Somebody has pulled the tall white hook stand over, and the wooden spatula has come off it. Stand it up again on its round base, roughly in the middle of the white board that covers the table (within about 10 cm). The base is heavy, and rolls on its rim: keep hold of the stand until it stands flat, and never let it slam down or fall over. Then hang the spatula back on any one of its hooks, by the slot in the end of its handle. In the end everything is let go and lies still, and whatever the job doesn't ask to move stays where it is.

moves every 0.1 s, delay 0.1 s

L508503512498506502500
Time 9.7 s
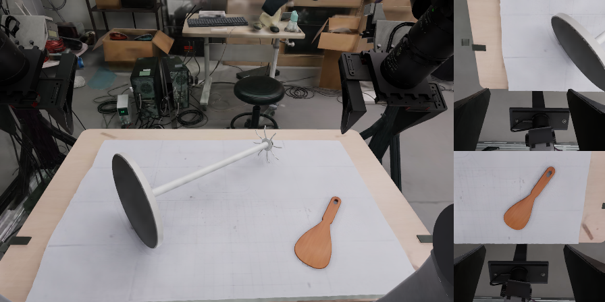C540 R562565344497589546600502503087 L426567340499589545600499505087

L516506523495512503500
L529513538492520506500
L537514546493525509500
L544518545493528511494
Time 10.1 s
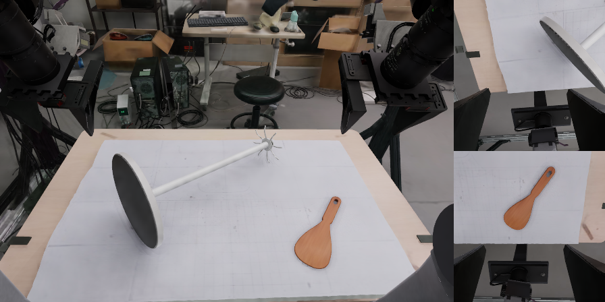C540 R562565344497589546600502503087 L434572348504593536600499491087

L547521541493529512494
L549525533492529513490
L550529528492528513493
L550534519492528513490
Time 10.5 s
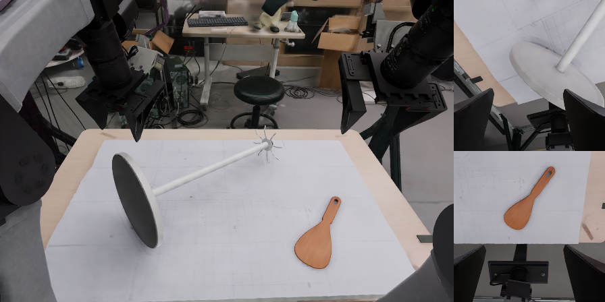C540 R562565344497589546600502503087 L452583360504598521591505459077

L549537513491528513493
L541540500488526513489
L534542490486524514493
L514534482487518512494
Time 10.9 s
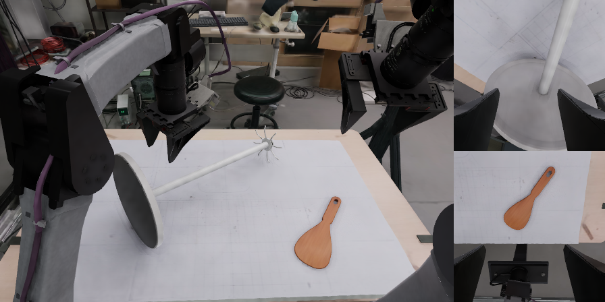C540 R562565344497589546600502503087 L469597361496600506574507433064

L499529477487512511500
L493516485492507507500
L494505496497504504500
L497499502501502502500
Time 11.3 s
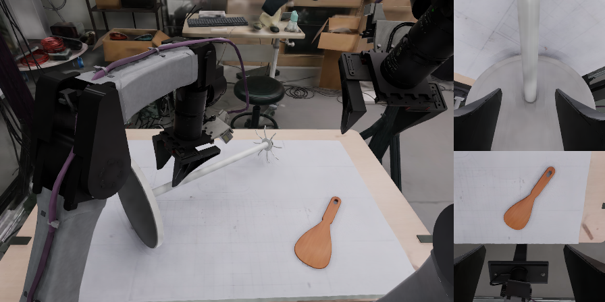C540 R562565344497589546600502503087 L472607354486599492565503424060

L498498503
L498498503
L498498502
L499498502
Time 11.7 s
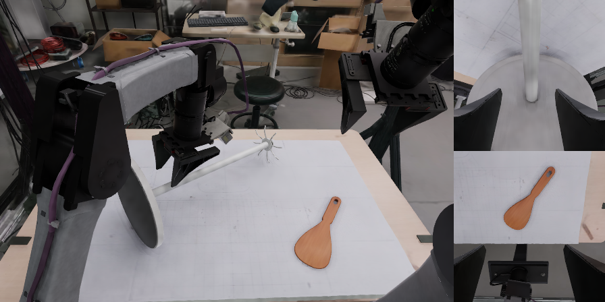C540 R562565344497589546600502503087 L471607354485599492564503423060

L499498502
hold
hold
hold
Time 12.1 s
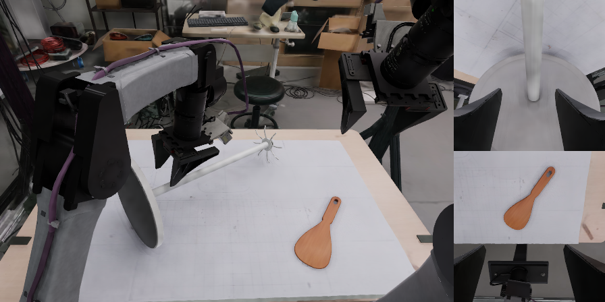C540 R562565344497589546600502503087 L471607355484599493564504423060

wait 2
L501505499495499501500
L502511497490498503500
L501524497490497503490
L499534495491497502490
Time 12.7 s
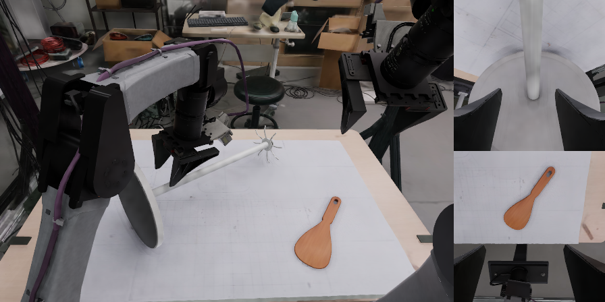C540 R562565344497589546600502503087 L470608354483598489563503423058

L499531494494497501486
L498528492495498500491
L498518493496498500495
L499510494497498500500
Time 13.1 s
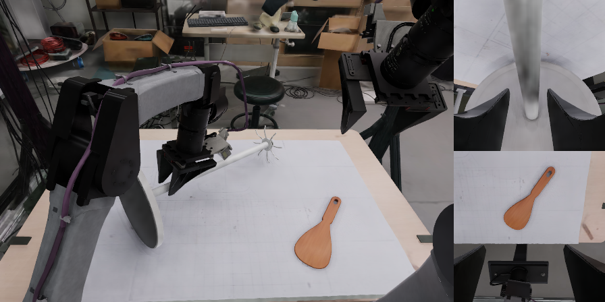C540 R562565344497589546600502503087 L470616353480597484563500423042

L499505495498498500500
L499505496498498499500
L500505496498498499500
L500505496498498499500
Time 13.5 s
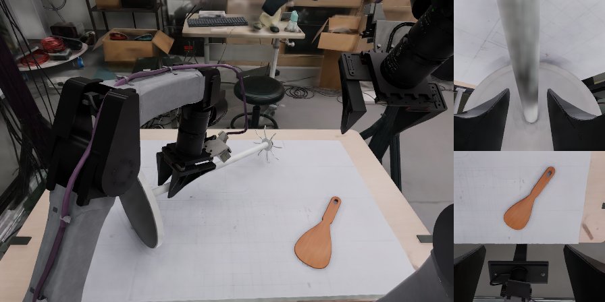C540 R562565344497589546600502503087 L470617353480597483563500423042

L500503497
L500502498
hold
hold
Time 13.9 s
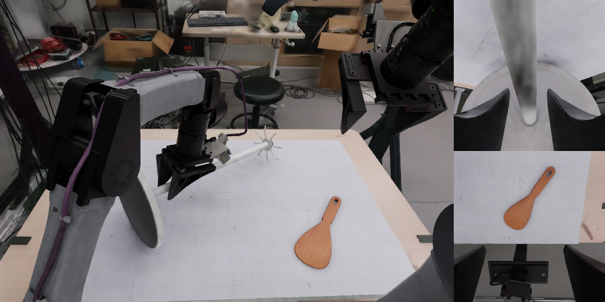C540 R562565344497589546600502503087 L470618352480596482564499423042

hold
hold
hold
hold
L500500500500500500460
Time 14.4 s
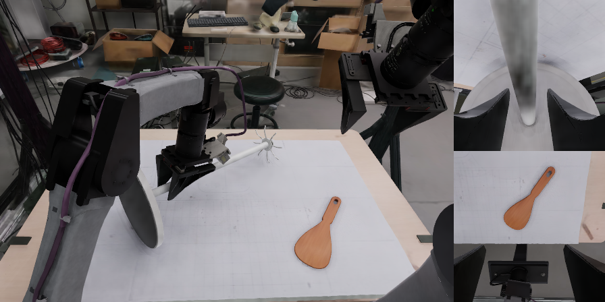C540 R562565344497589546600502503087 L470618352481596482564498424042

L500500500501500500460
L500500500501500500479
L500500499500500500482
L500500499500500500482
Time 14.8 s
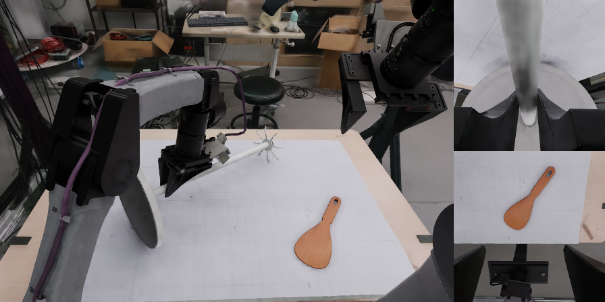C540 R562565344497589546600502503087 L470618352481596482565499424019

L500500500500500500482
L500493500
L501486500501500499490
L505479503505500496490
L509473506509499492490
L514468508514498488490
L519464510519497484490
L521460510523497481490
L521460508523497481490
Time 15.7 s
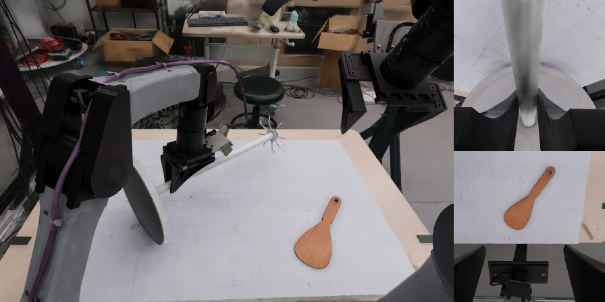C540 R562565344497589546600502503087 L473616355491599492566500425019

L521463506522496482490
L522465506521496482490
L525467506521496482490
L527469507521497481490
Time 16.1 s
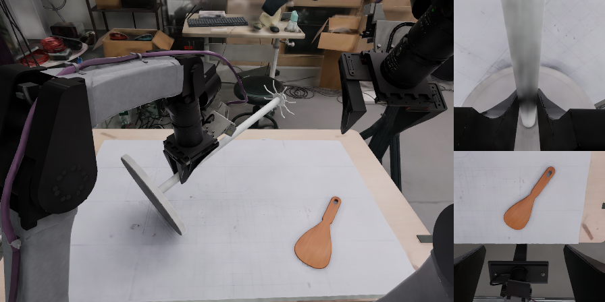C540 R562565344497589546600502503087 L479611359510598516570504429019

L529471508521497480490
L532473507521498480490
L534476506521498480490
L535479505520499480490
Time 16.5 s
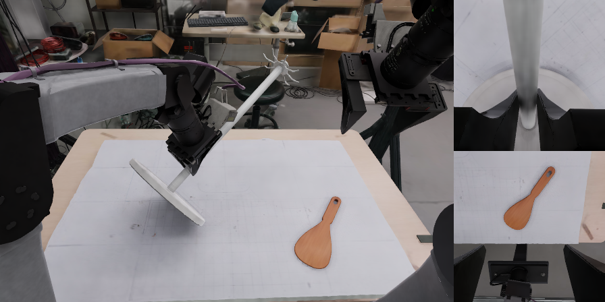C540 R562565344497589546600502503087 L485608363524590537574507433019

L534482503518499480490
L532485503518499480490
L531489502517499480490
L529493501517499481490
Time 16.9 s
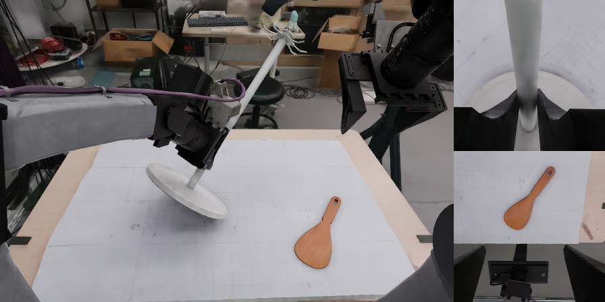C540 R562565344497589546600502503087 L493607367539572558578508437019

L527497500516499482490
L524501499516498483490
L520505498515498484490
L516507499513498486490
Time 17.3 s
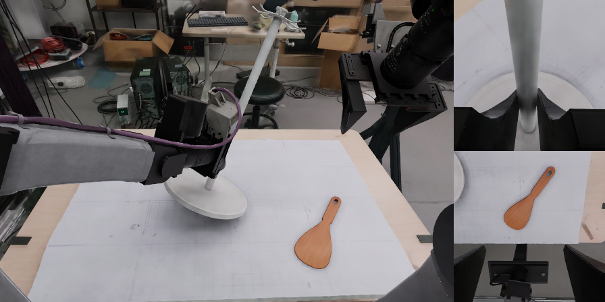C540 R562565344497589546600502503087 L501608370551547572580505440019

L513506500509498489490
L511507502507498491490
L509507502507498493490
L509508502507498494490
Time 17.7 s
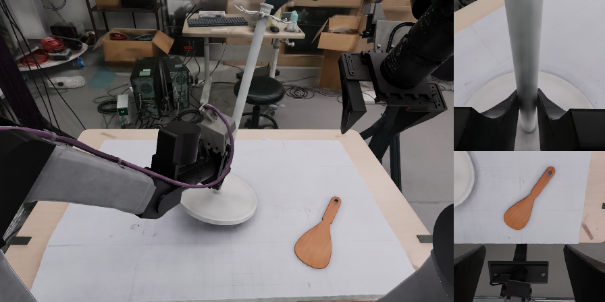C540 R562565344497589546600502503087 L503611369555530578581502442019

L508507502505498495490
L507508502505498495490
L506508502506498494490
L506508501505498495490
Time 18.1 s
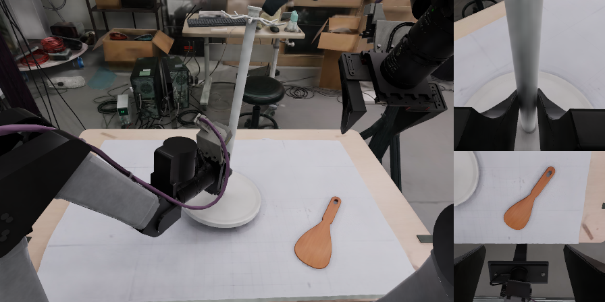C540 R562565344497589546600502503087 L504613370556517581582500443019

L506506501502498498490
L506504501
L506502502
L506502502
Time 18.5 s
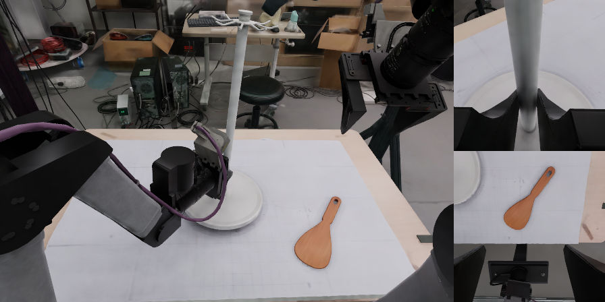C540 R562565344497589546600502503087 L504614370556514582583499444019

L506502502
L506502502
L505502502
L504500502
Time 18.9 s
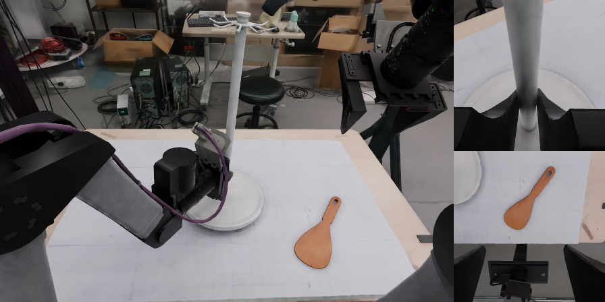C540 R562565344497589546600502503087 L504616369555516582583499444019

L504494503
L503492503
L503492503
L503492503
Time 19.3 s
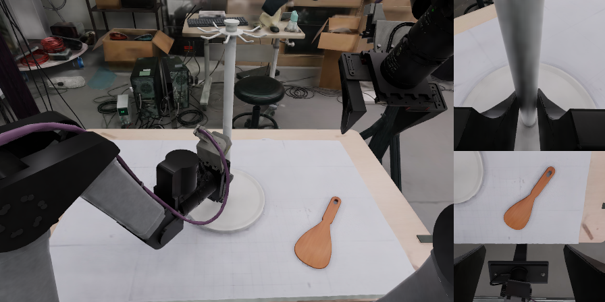C540 R562565344497589546600502503087 L505616369555516582583499445019

L503492503
L502492503
L501493502
L501493502
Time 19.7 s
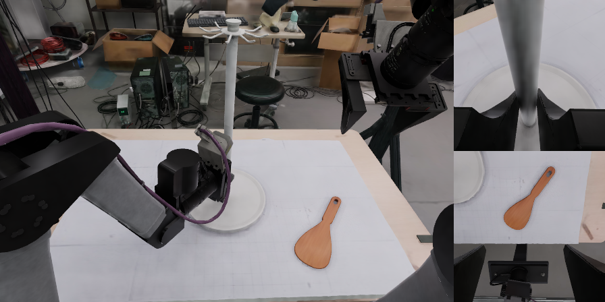C540 R562565344497589546600502503087 L505616369555516582583499444019

L501493502
L501497502
L500500502501500500490
L500503502
L500505501
L499507501
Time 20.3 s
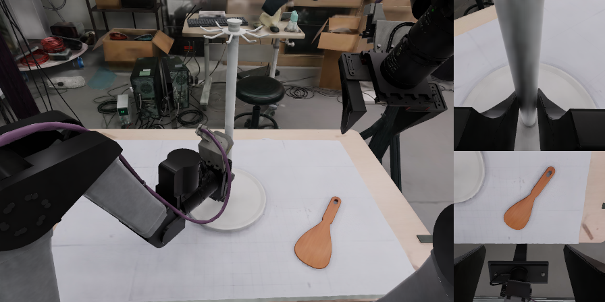C540 R562565344497589546600502503087 L506616370555516582583499444019

L499508500499500501490
L498510499
L498512499
L497514499
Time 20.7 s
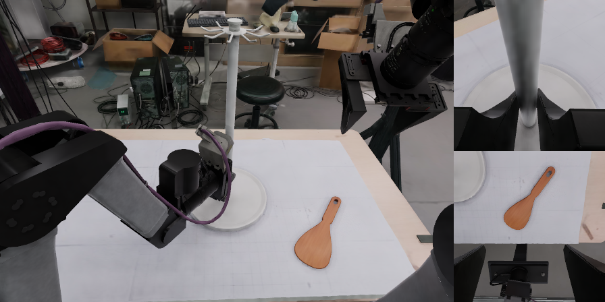C540 R562565344497589546600502503087 L506616370555514582583499444019

L497516498498500502490
L496515498497500502490
L496515497497500503490
L496515497497500503490
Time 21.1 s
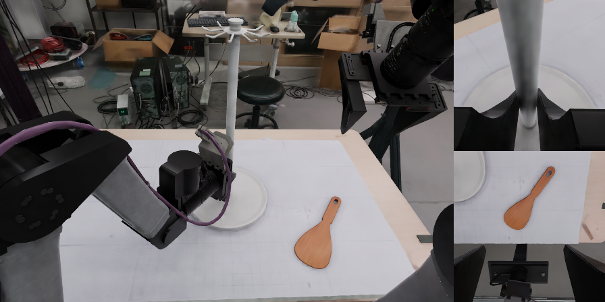C540 R562565344497589546600502503087 L506616371555513582583499444019

L496515497497500503490
L496515497497500503490
L496515497497499503490
L496515497497499503490
L496514497497500503490
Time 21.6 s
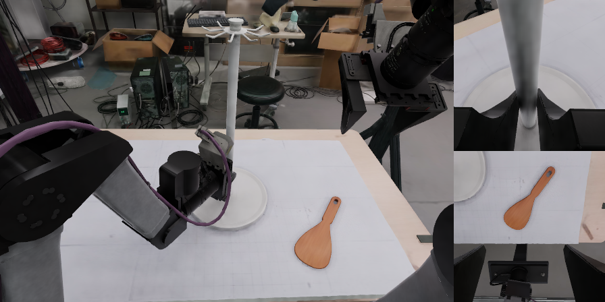C540 R562565344497589546600502503087 L506616371556512582583499444019

L496514496496500503490
L496514496496500503490
L497513496497500503490
L497513496497500503490
L496513496497500503490
L496512497497500503490
L497513496497500503490
L497512496497500503490
L497512496497500503490
L497512496497500503490
L497512496497500502490
L497512497497500502490
L497512496497500503490
L498508497498500502490
L499504499499500501490
L499504499499500501527
L499505499499500501527
L499503499499500500522
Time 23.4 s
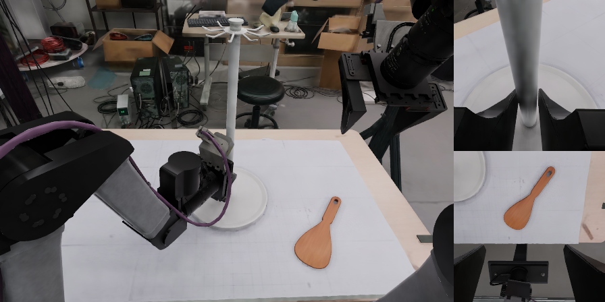C540 R562565344497589546600502503087 L506619371555515582583500444033

L500489500501500496500
L501485500502499495500
L502485499502500494500
L501485500502499494500
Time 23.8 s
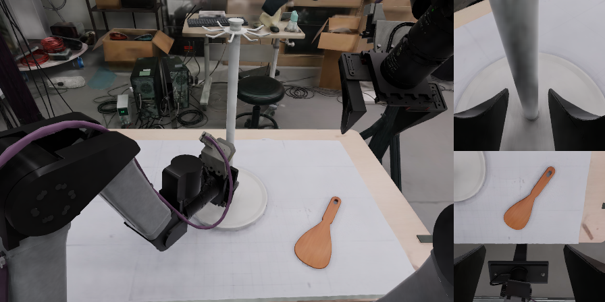C540 R562565344497589546600502503087 L506621370555518582583502444045

R502511505495505502500 L490481488501499496519
R505523509491511504500 L479477477500498497519
R509543516484519506500 L456472484495493502525
R512556520479526507500 L439472499490488507514
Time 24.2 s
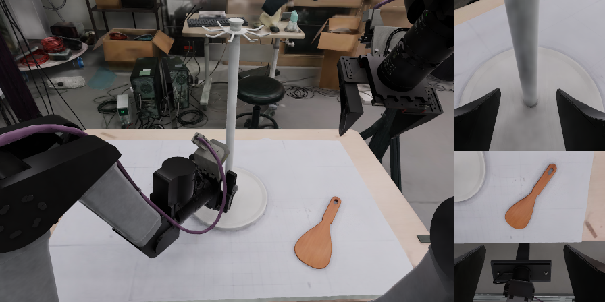C540 R562569346496591541600505499087 L501619365554520581583501444066

R513567520477530506487 L428466519487483509517
R514572519478532505487 L431458530487483509510
R513575514480531503482 L436442534489484507506
R513575511481529502489 L437433530490486506500
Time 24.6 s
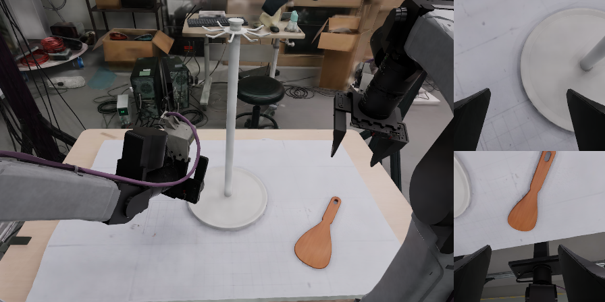C540 R566591352498598518595507471072 L476617366532550580593501462086

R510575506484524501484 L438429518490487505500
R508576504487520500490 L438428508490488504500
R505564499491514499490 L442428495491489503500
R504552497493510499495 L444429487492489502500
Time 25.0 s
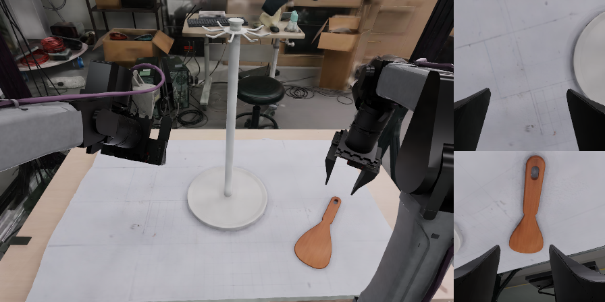C540 R569619356499600502586502449053 L451599367512573567598501482086

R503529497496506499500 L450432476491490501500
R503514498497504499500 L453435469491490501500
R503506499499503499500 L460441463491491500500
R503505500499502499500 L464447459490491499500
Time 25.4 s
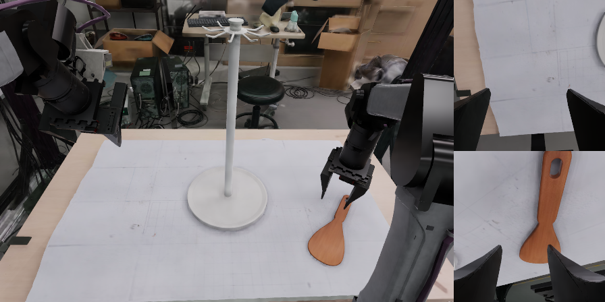C540 R569626355499600499584501446050 L436581354503583555600500494086

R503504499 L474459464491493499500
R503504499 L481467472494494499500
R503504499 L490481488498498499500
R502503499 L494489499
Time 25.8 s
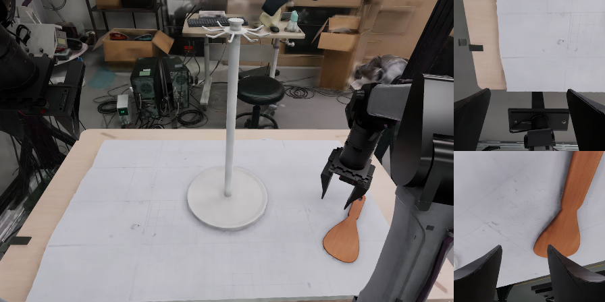C540 R569626355499600499583500445050 L427569340499590544600499505086

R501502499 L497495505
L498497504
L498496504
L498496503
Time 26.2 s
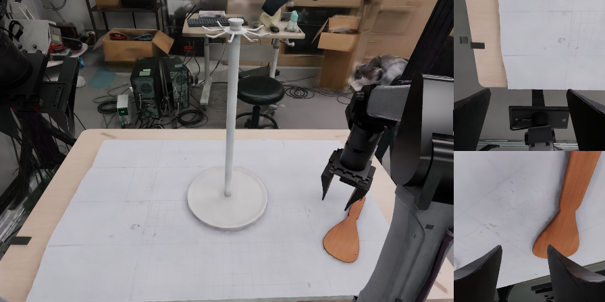C540 R569627355499600498583500444050 L427568340499590544600499505086

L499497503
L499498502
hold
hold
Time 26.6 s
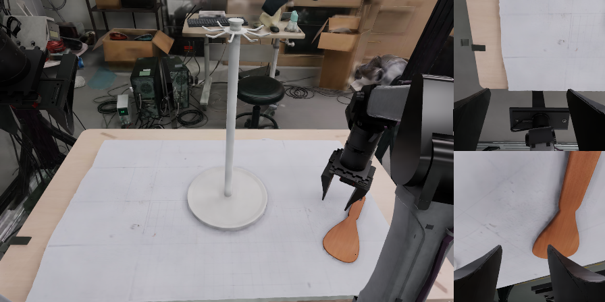C540 R569627355499600498583500444050 L426567340500589545600498504086

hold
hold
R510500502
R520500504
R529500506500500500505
